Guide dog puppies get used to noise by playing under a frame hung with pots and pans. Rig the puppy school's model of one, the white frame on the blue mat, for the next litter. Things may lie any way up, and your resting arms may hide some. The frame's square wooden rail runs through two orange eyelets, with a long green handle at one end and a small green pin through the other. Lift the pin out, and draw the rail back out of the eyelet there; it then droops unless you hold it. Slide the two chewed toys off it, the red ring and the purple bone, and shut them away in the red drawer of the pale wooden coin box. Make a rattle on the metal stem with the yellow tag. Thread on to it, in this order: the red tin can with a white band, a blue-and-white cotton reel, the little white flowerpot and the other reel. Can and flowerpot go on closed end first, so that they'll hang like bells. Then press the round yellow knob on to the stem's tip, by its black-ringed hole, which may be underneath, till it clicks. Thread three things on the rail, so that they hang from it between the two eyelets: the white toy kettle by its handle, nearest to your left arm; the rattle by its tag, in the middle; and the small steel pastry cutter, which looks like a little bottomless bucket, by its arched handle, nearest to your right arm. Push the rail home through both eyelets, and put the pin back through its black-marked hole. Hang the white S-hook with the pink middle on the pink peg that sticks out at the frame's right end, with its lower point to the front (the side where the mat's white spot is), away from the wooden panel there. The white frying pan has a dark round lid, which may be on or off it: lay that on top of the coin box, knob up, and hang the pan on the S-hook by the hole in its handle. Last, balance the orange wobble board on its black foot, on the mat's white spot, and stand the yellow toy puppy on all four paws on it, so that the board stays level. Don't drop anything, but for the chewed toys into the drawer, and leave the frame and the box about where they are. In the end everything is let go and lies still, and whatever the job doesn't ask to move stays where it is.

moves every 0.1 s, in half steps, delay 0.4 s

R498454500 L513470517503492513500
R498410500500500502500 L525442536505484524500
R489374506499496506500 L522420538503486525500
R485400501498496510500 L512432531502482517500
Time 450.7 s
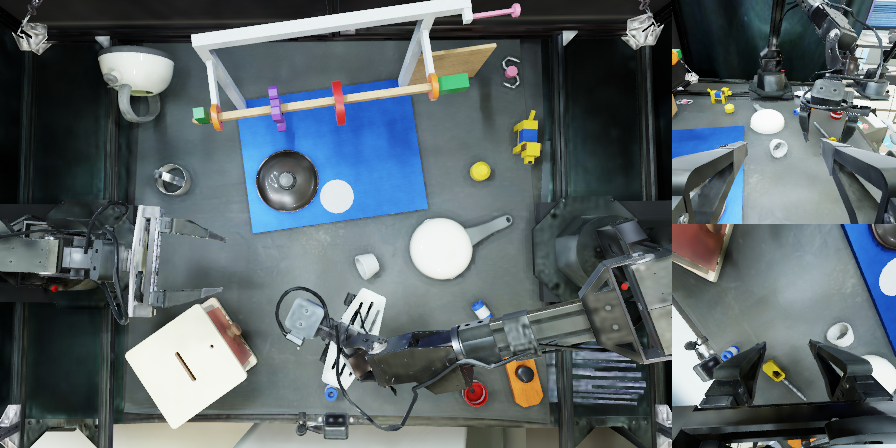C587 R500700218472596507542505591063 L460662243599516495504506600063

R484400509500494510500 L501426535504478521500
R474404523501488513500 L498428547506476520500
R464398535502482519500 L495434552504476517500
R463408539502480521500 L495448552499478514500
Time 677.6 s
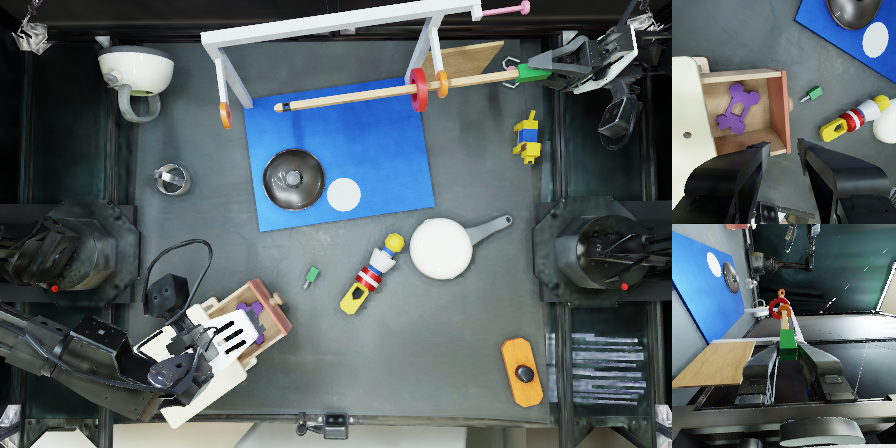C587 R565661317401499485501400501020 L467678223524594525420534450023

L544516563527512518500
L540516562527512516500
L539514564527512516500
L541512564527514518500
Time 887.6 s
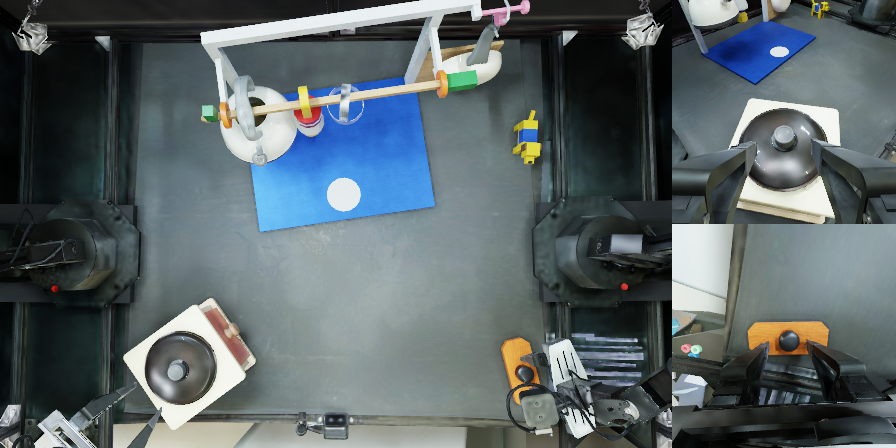C587 R587716193467594491474500597053 L430674194559551563427500569046

R494508507
R496508507
R494508507
R496508507
R495502505 L526488512501514504516
R495498503 L550476523500528508516
R495498503 L549474527499524506509
R495500505500504500465 L555474530500526508500
R495500503500504500465 L561472532501532513500
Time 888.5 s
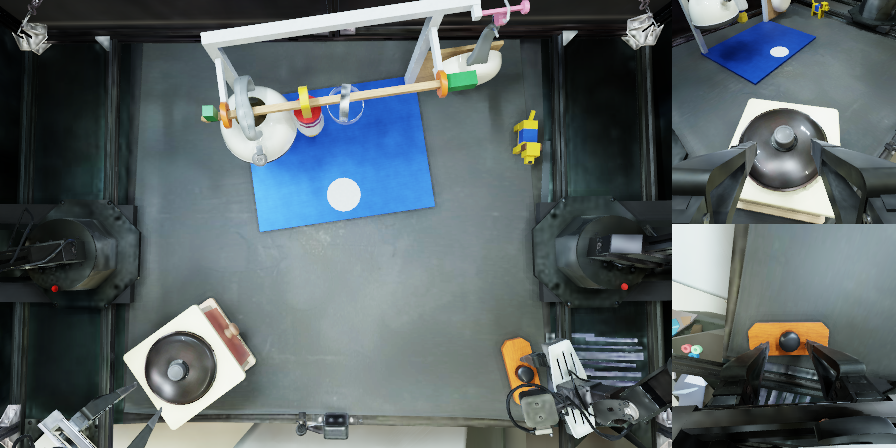C587 R587716193467594491474501597053 L431673194560551561430498571053

R495500503500502500478 L546478524500524510500
R493470503500502500489 L546480524500522508500
R489440504500502500489 L546480522504528511500
R486436499498504502489 L544482522502524511500
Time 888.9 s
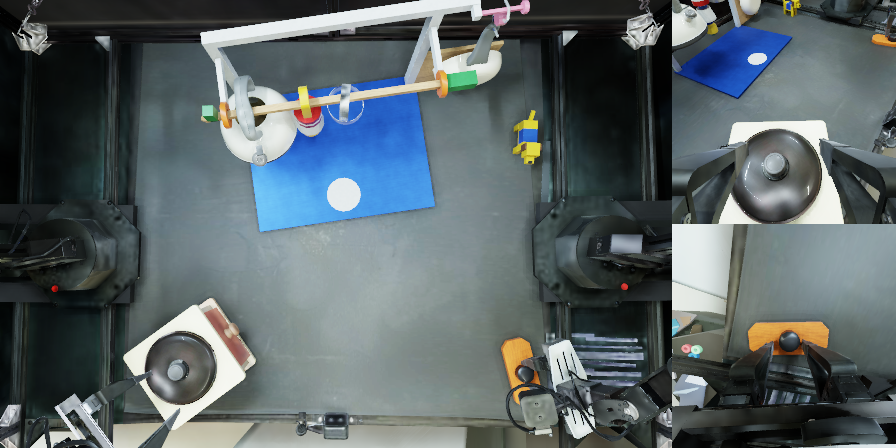C587 R587716193467594491475500597030 L440668198567556549445493583061

R473456511514502503490 L550482525501526513500
R460472524529498506490 L554480526505532515500
R449478536539496509490 L560474527503536515500
R444478539543494509490 L561470528503538515500
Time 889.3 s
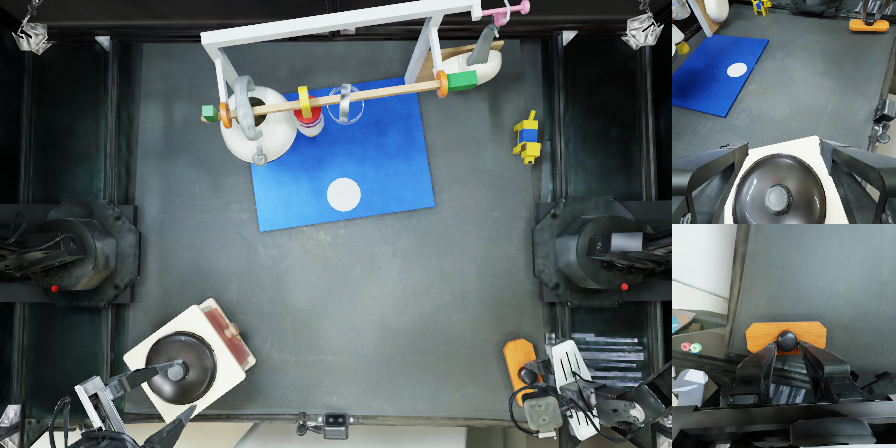C587 R586709194467594492474499597030 L448665202570560539459489590061

R440476540543494509490 L560468527501540515500
R438474540541494509490 L560466523499540512500
R434470539541494509490 L561460521498540508500
R434468539541494509490 L560460523499540506500
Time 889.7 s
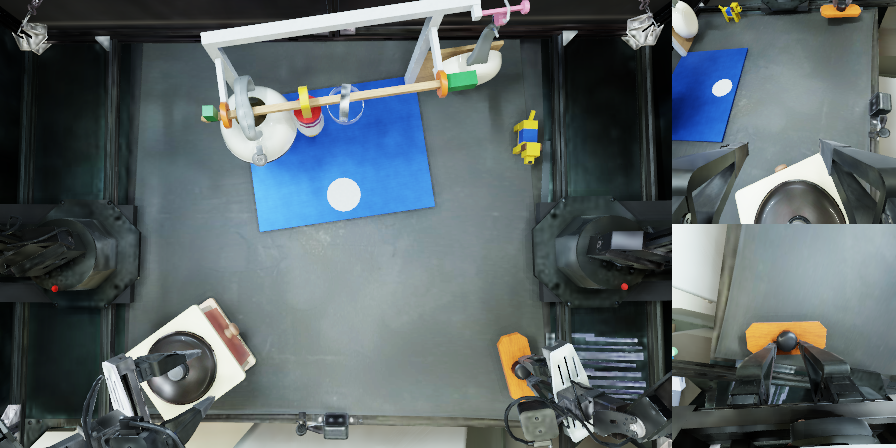C587 R580705200463592511469477592030 L457661206570566526482481597061

R435466537543492509490 L562456524500540502500
R435464537543492509490 L565454522500540498500
R433460535541494509490 L564460524501540496500
R433460535541494509490 L566464525499540496500
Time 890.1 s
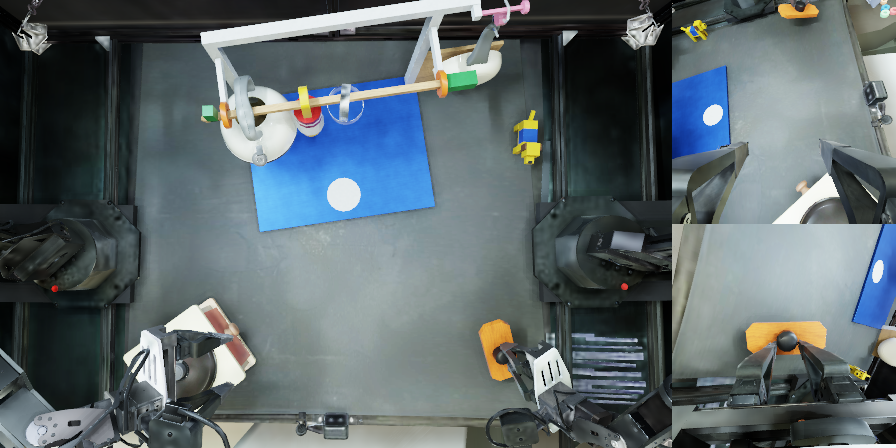C587 R570701208458585532465452580030 L467657212569572510511476597061

R433458535543494509490 L567470529499540494500
R433456535543494507490 L571472530499538494500
R432454530541494507490 L569480531500538492500
R434452531541494509490 L567482531498538491500
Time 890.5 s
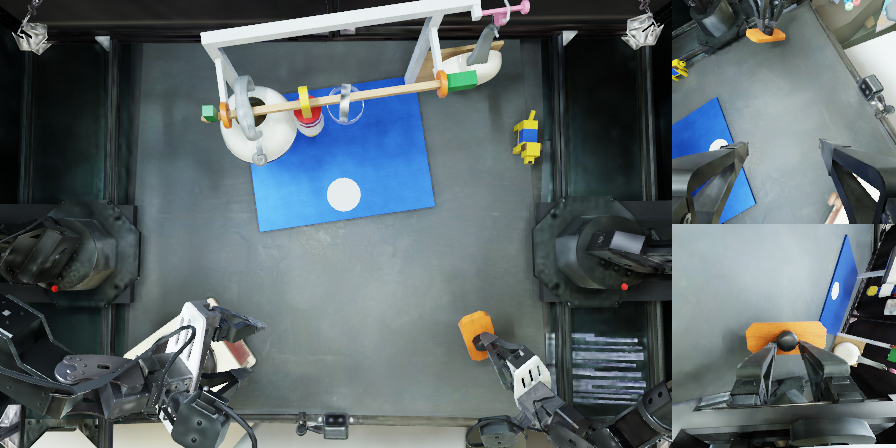C587 R559695214452572550461431561030 L476652217568573495537472588061

R436452529543494509490 L565488529496538491500
R435450527543494509490 L564492526496536491500
R435448527543496509490 L562494526494536490500
R437448527543496509490 L560496525492538490500
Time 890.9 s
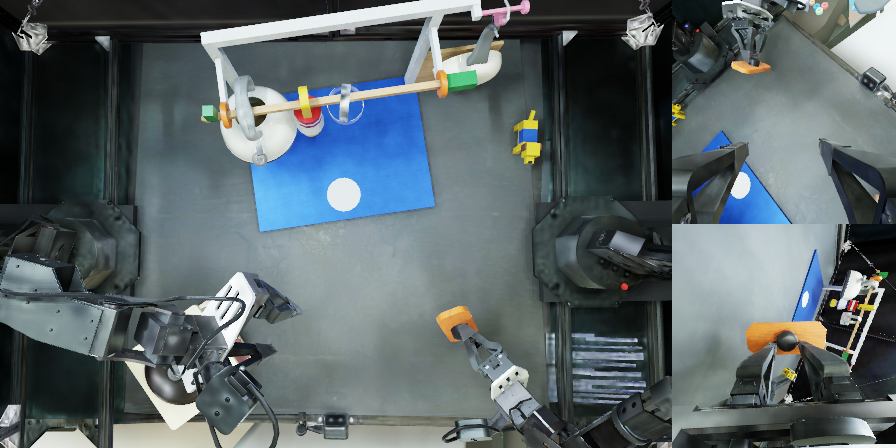C587 R548689220446555564460416538030 L486650224566572480560466573061

R438446523543496509490 L557496529490538488500
R438446523543496507490 L555498528491538486500
R440448522543496507490 L554496534489538485500
R440448522543496509490 L552498536487538483500
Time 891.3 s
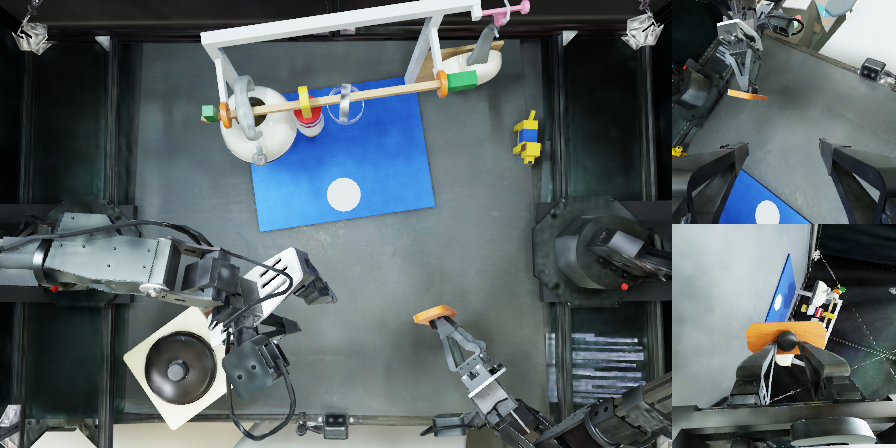C587 R538681225441534573461409511030 L495651229561571464576462553061

R460462514527498508490 L536494524488522487500
R464464513523498507490 L532494523490516488500
R465464511525498508490 L532496515492520488500
R463464512525498508490 L531498519492520488500
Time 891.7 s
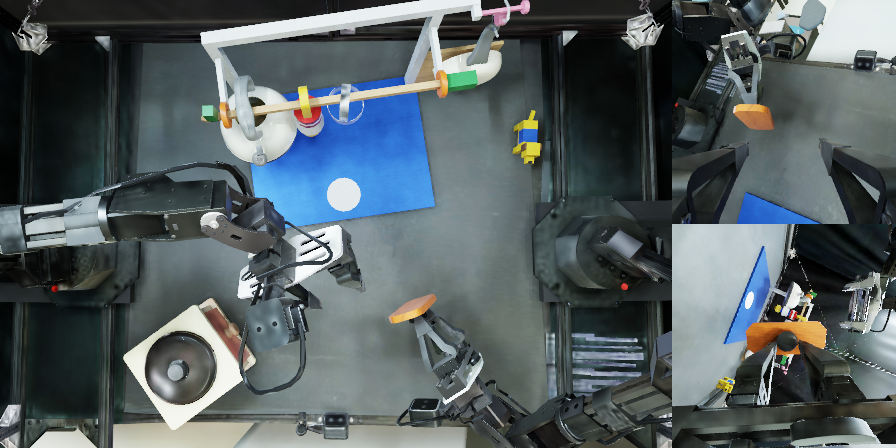C587 R527673228437512577462409483030 L503654234553566446585457532061

R475474513515500505490 L523494517492510492500
R479474510513500507490 L520492502493502494500
R480476508513500507490 L521494490495500495500
R481478510513500505490 L521494486495500493500
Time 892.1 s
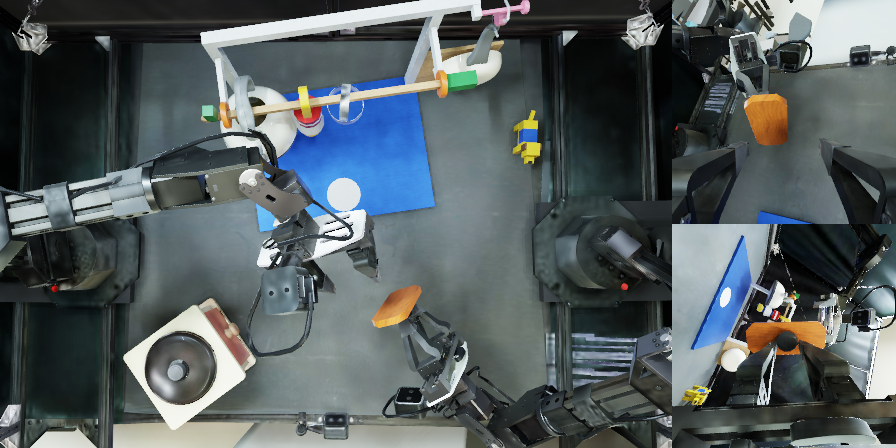C587 R522669230435499576464413468030 L507657238548562438586454521061

R484478509511500505490 L520492482495500495500
R484478509509500506490 L518492481495500495500
R486480509509502506490 L518492483495500495500
R485480511509502504490 L519492486495498495500
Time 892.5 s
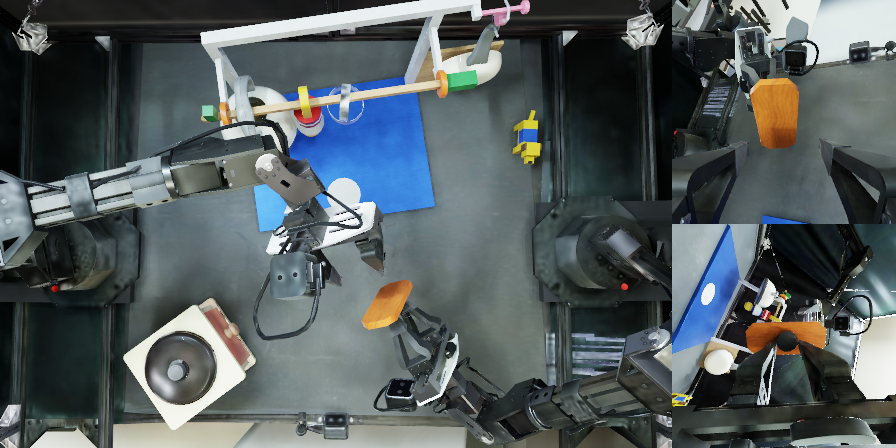C587 R518667230434492574465416460030 L509658238548561437586454520061

R488482510507502506490 L517490487495498495500
R492484507503502507490 L513486488497498495500
R497488505 L510484492495500495500
R497488505 L510484494495500495500
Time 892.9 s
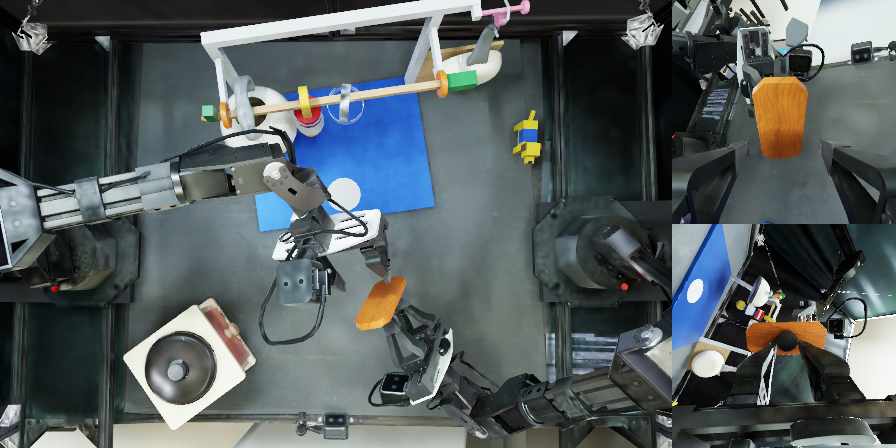C587 R516665231433487573465418454030 L510660236547561436586454520061

R497488505 L509484496495498495500
R497488505 L509484498
R497488505 L509484498
R497488505 L509484498
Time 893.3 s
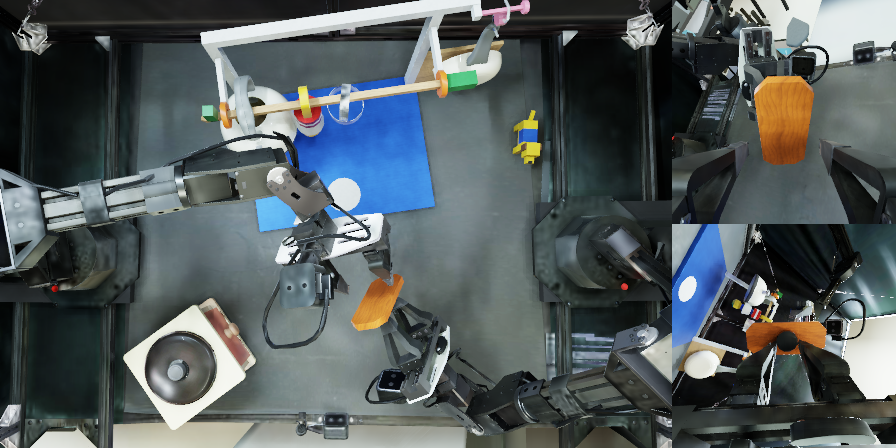C587 R515664231433486573466419452030 L511660235548561436586453520061

R497488505 L507486497
R499488506 L507486497
R499488506 L509484498
R499488506 L509484498
R499488506 L509484498
R499488506 L507484497
R499488506 L507484497
R499488506 L507486497
R497488503 L506488499
R499492504 L506488499
R500496502 L506488499
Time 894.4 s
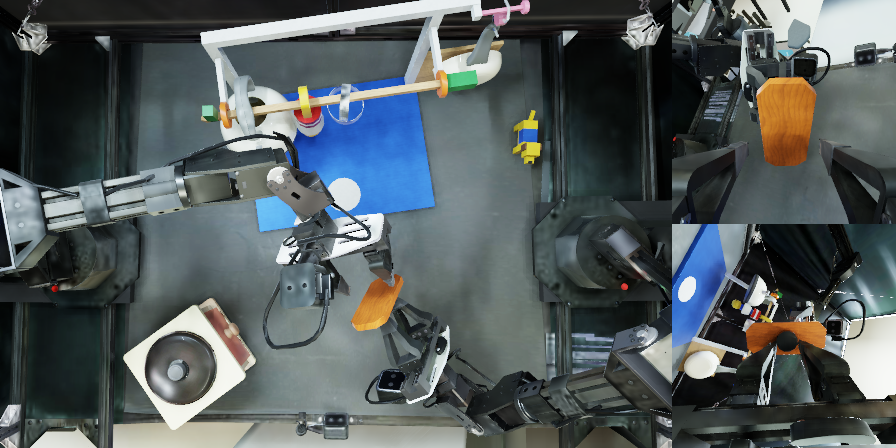C587 R515664231433485573466419452030 L511660235548560436586453520061

R500496502 L507488497
R500496502 L506488499
R500496502 L506490499
R500496502 L506488499
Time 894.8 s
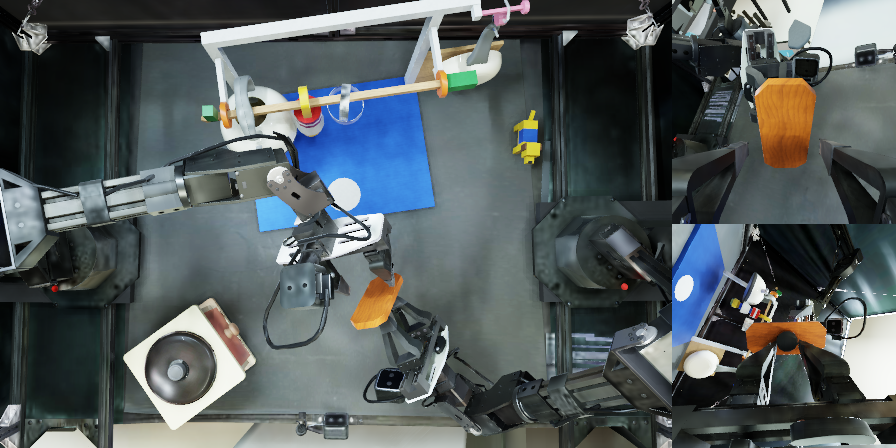C587 R515663232434485573466419452030 L511660235548560436586452521061

R500494502 L506488499
R500496500 L506488499
R500496500 L506488499
R500496500 L507494495
R500496502 L510498494498500498500
R500496500 L510502492
R500496500 L511504488
R500496500 L511502488
L509502488498500500500
R500496500 L511502486
R500496500 L513504487
L513500488
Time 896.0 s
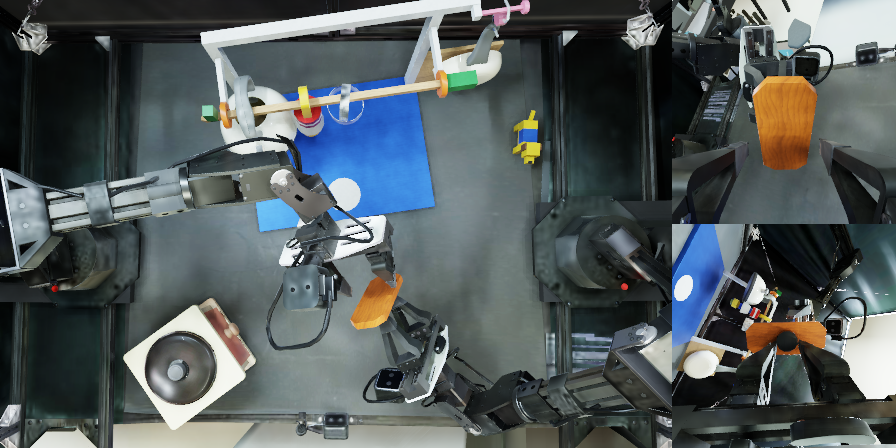C587 R515663232434485573466419452030 L512662234548560436586453520061

L513498488
L513498487
L513494487
L513494487
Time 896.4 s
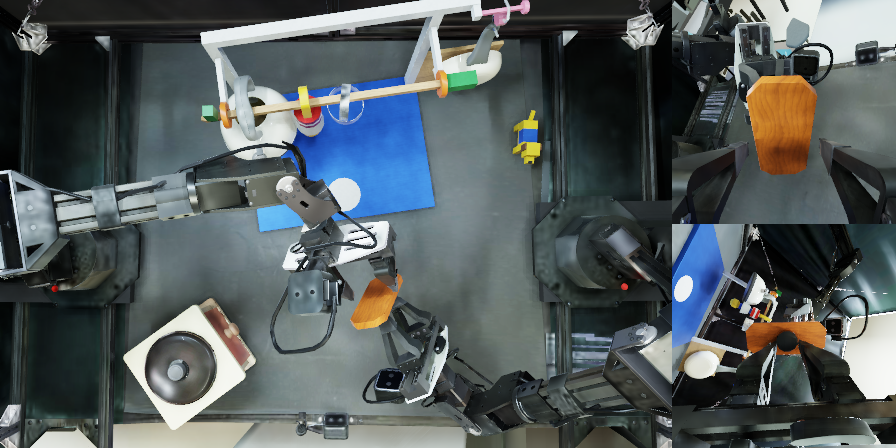C587 R515663232434485573467418453030 L513664233547560436586453520061

L515494487
L515494489
L510492490
L510488494
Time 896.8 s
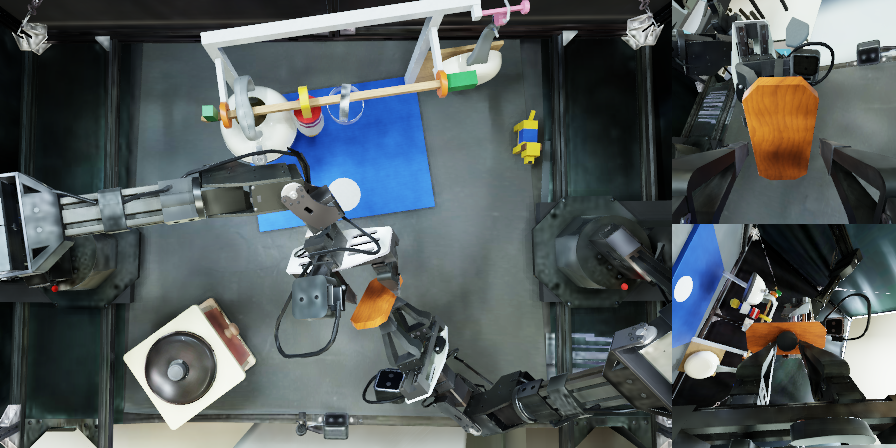C587 R515663232434485573467418453030 L514665231547561436586453519061

L507488495
L509488498
L507488495
L507488495
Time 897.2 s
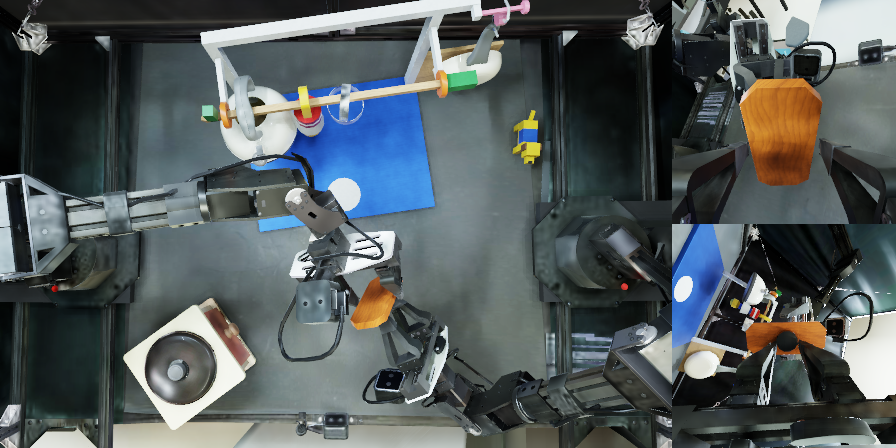C587 R515663232434485573467418453030 L515666230547561436586453519061

L507486495
L507488495
L507488495
L505492497
L503494497
L503494497
L503494497
L503494497
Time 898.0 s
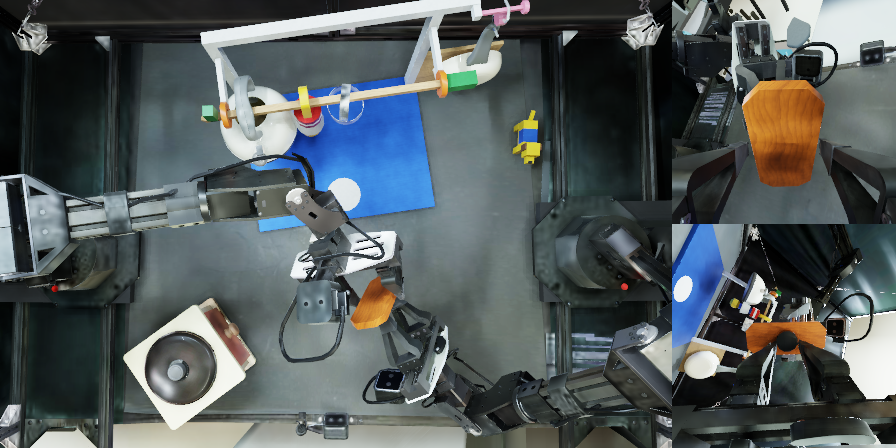C587 R515663232434485573467418453030 L515665230548560436586453520061

L503492497
L503494497
L503494497
L503494497
L503494497
L504494499
L502494498
L502496498
L502496498
L502496498
L502496498
L502496498498500500478
L502496500498498498478
L502494498498498498487
L504494499498498498489
L502496498498498498489
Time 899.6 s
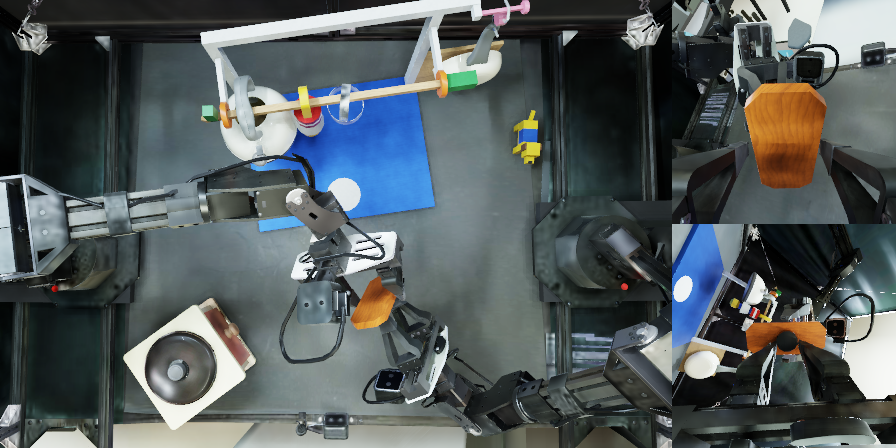C587 R515663232434485573467418453030 L515665230548560436586453520053

L504494499498498498489
L504494499
L504494499
L504494499
L504494499
L504494499
L504496501
L504494499
L502494498
L504494499
R500500500500500498527 L504496499
R500500500500500498527 L504494501
R500500502500500500519
R502498502 L498496498
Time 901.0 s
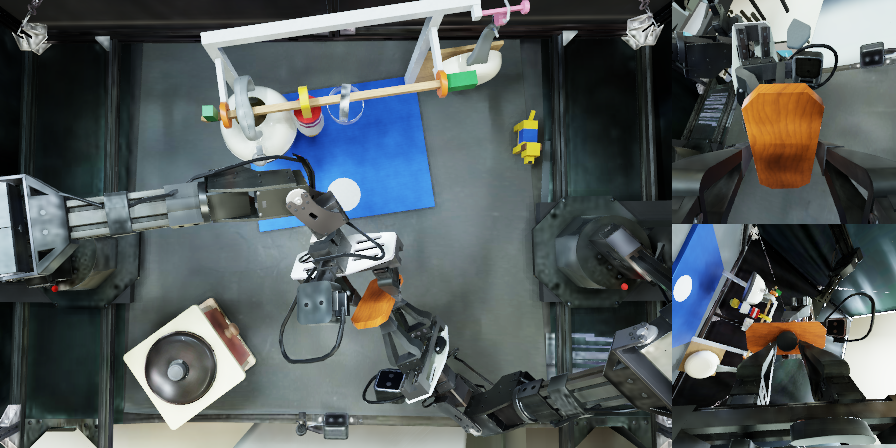C587 R515663232434485574467418453030 L515665230547560435586453520052

R502498502
L500496500
R503500503
R523504480
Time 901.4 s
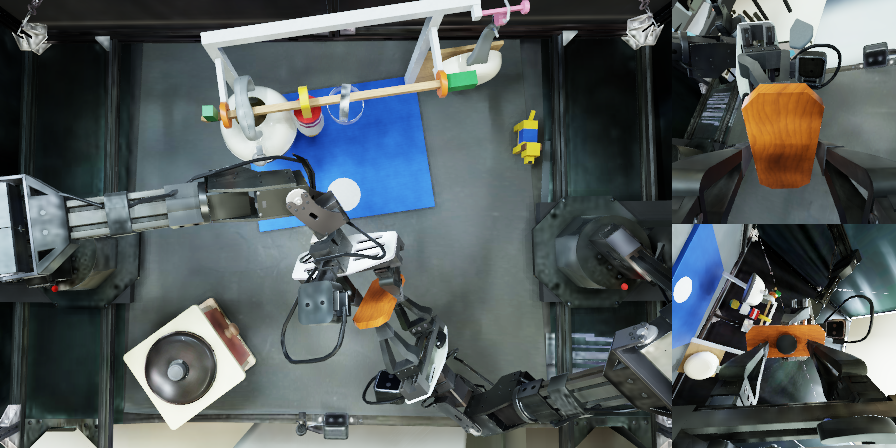C587 R515663231433485573467418453056 L516665230549559436586453521052

R542512460
R556516439
R547520443501496496500 L498498498
R551520481493506503500
R560524515486516509500
R560522546480524516500 L491520512516506500490
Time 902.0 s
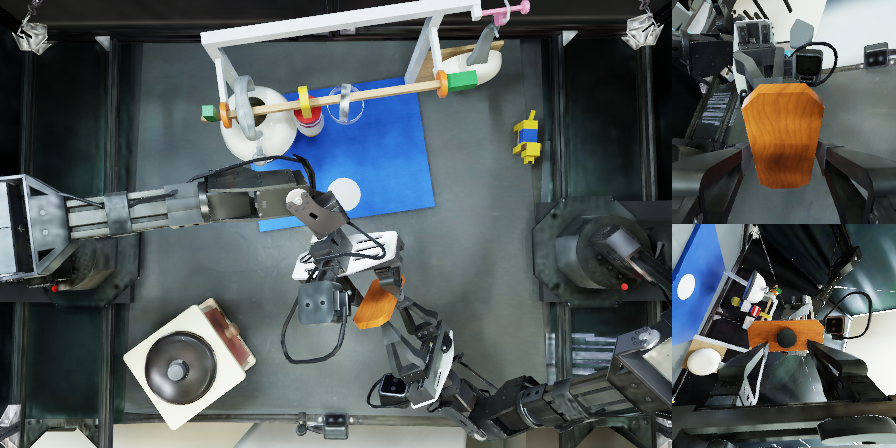C587 R520663227434485574467418454056 L516665230549559436585452521052

R556516561478528518500 L486538528531510499490
R537508547485520511500 L485532523527508500490
R535504555483522513500 L483538529531508501490
R540508562478524516500 L480546535536510502490
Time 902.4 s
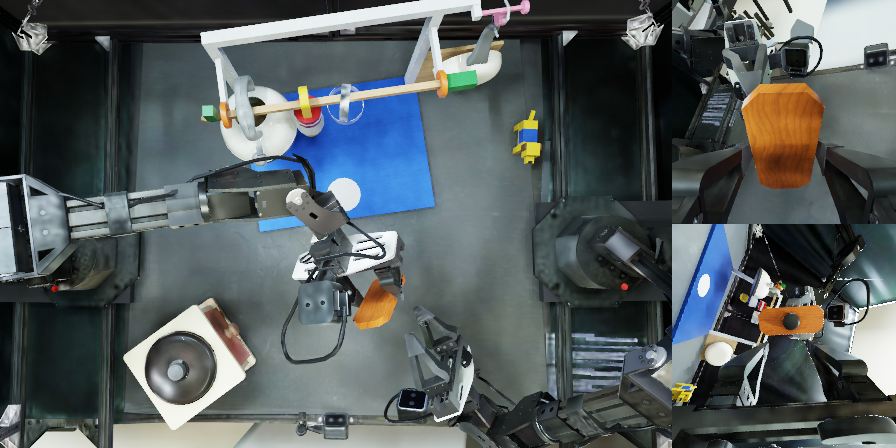C587 R528666227440487579470412463056 L516665231548560437586452519052

R544508571475528519500 L478554542542514503490
R541510574473530521500 L478554546544516504490
R539510574473530519500 L477556550546516504490
R538510570473530519500 L476560552546516506490
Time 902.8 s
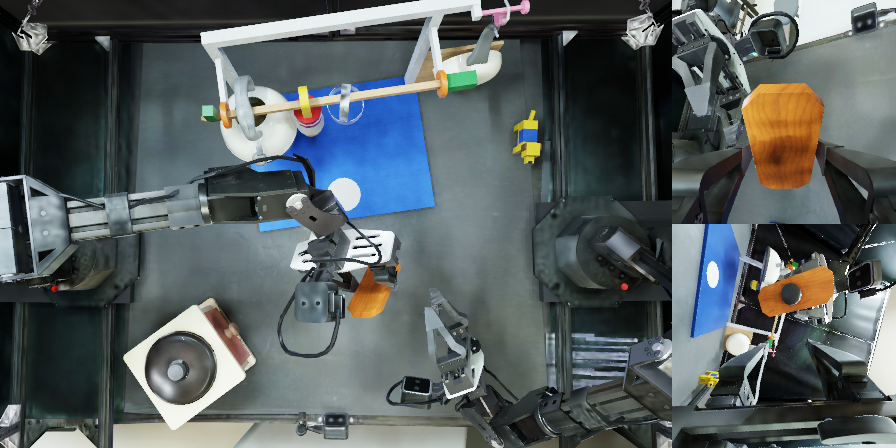C587 R534667236452493587476405479056 L514673236545572447586450505052

R538512568473530519500 L478558555544518505490
R536514567473528519500 L479556557544518505490
R537514565473528519500 L479556561543518507490
R535514565471530520500 L479554559543520507490
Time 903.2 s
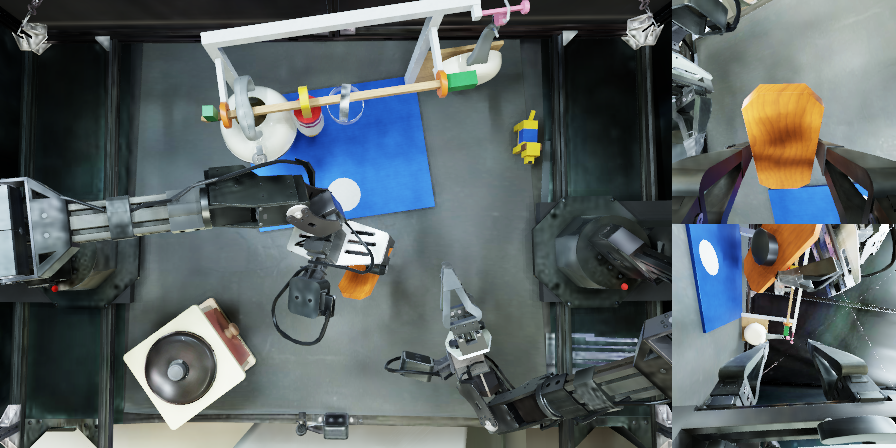C587 R540668248468503595488401499056 L511681244539584464587453484052

R533516563471530520500 L477552560543520509490
R534516561473530521500 L476550562545520512490
R535518557473530519500 L479548561543522511490
R535520555473530519500 L480544563543524511490
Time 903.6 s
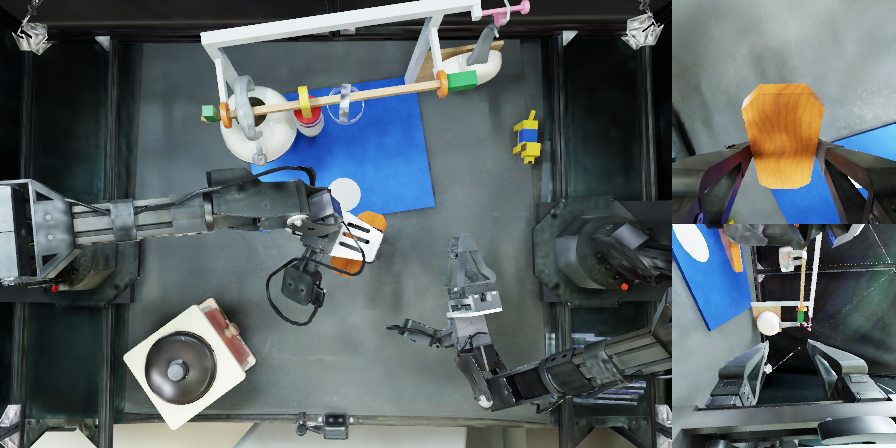C587 R546670259483517597504402518056 L508689254534592482585461464051

R536522553473530519500 L479544567543524511490
R536520553473530521500 L477542567542524513490
R536522551473530521500 L478546563540522515490
R536524549475530521500 L479548559536522514490
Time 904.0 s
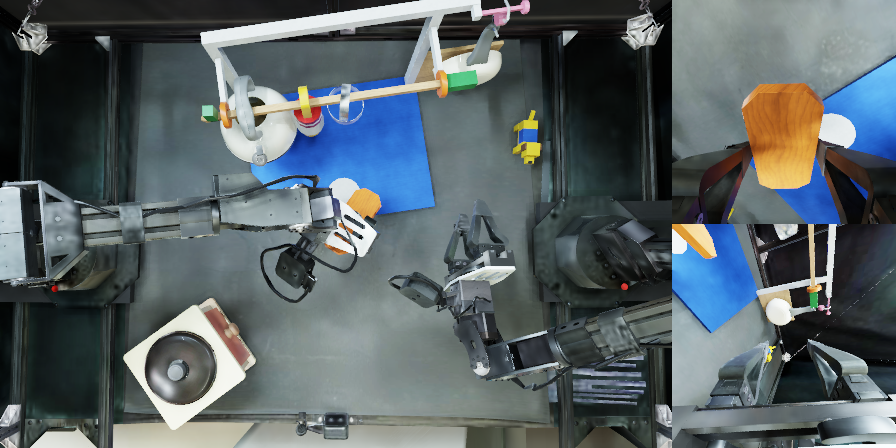C587 R551672270497532595522408532056 L505695265529596502581477446051

R537526545475530521500 L483558541525516509490
R536526543475528521500 L486566528513508507490
R538526543475530521500 L488550516505502503490
R536528541475530521500 L489526512
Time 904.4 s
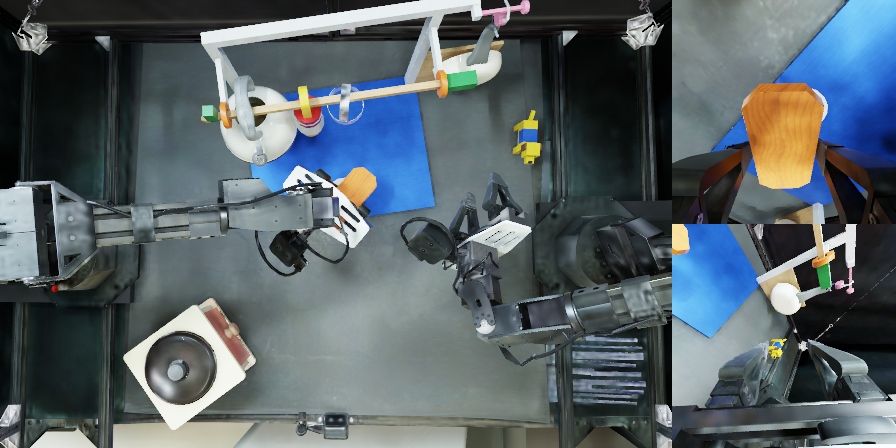C587 R556674279507548587542419541056 L503702275524595520574495433051

R539530537475530521500 L489512512
R539530535474530523500 L492508510
R540532533476530524500 L489508512
R540536531476530524500 L490510510
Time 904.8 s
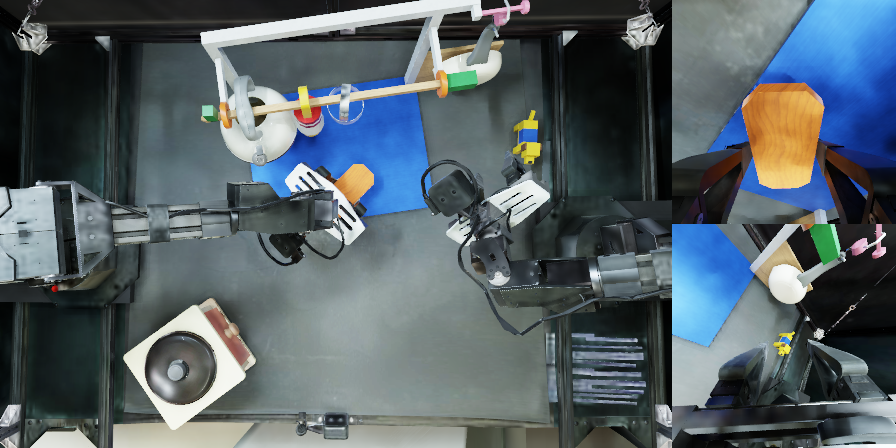C587 R562677287514562577562434543056 L503709277524594523572499430051

R539538527476530524500 L490510510
R540540525476530524500 L489510512
R540542521476528524500 L490510510
R540544521476528524500 L489508512
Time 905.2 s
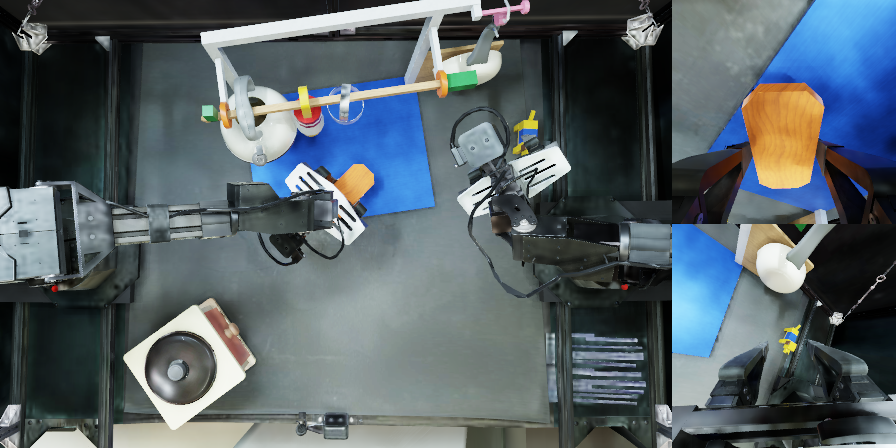C587 R568681293515575565579452537056 L503709277524594523572499430051

R539550517478528524500 L489508512
R540552515478530526500 L492506510
R537552508480528524500 L490510510
R532550505483526521500 L490508510
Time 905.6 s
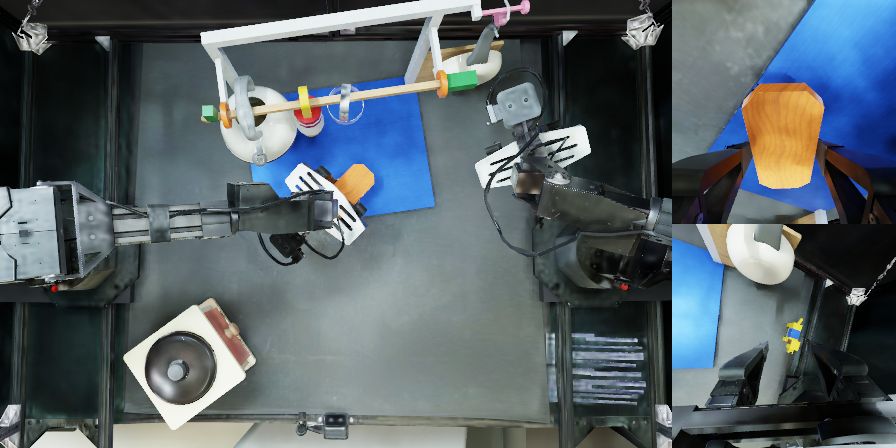C587 R575686298512584552592471526056 L503709277524594523572499430051

R524544501486520517500 L490508510
R519538498487516513500 L492506510
R515534495490512510500 L490508510
R511530494490510508500 L490508510
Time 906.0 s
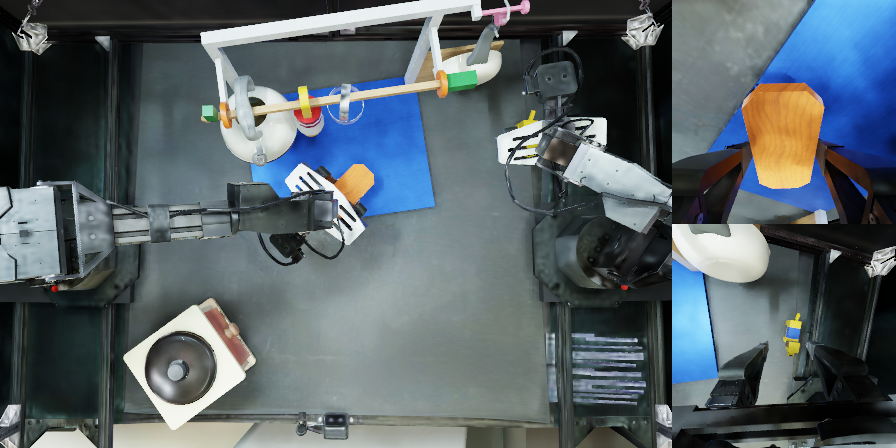C587 R582693301507590542599488510056 L503709277524594523572499430051

R510528494492508507500 L492506510
R510528494493508505500 L490508510
R510526494491508504500 L492506508
R510528492490506506500 L492506508
